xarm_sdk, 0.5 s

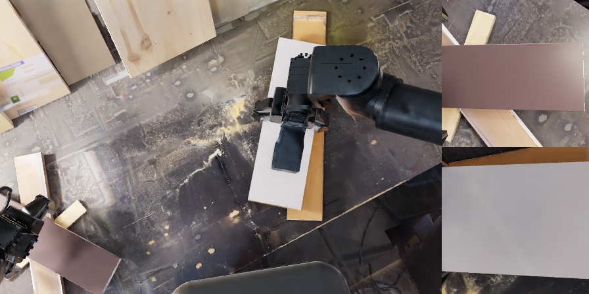R 418 -154 28, 0 -2 -100, 34 94 -2, 100. L 263 348 56, 0 0 -100, 81 -59 0, 107. Camera 149 21 1093, 22 -3 -98, -15 -99 0
right.set_servo_cartesian([418.3, -153.8, 28.1, -179.0, 0.5, 160.0])
right.set_gripper_position(801)
left.set_servo_cartesian([263.3, 347.8, 55.5, 179.9, -0.1, 53.9])
left.set_gripper_position(850)

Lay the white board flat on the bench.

right.set_servo_cartesian([381.3, 9.3, 28.3, -180.0, -0.3, 145.4])
right.set_gripper_position(658)
left.set_servo_cartesian([263.1, 347.5, 55.7, 179.9, 0.0, 53.9])
